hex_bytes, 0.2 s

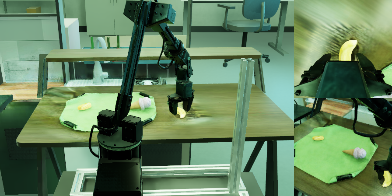R 104 428 968, 0 100 2, -85 1 -53, 42. Camera 445, 0 38 93, 100 0 0

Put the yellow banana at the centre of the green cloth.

800800800800800800FFF
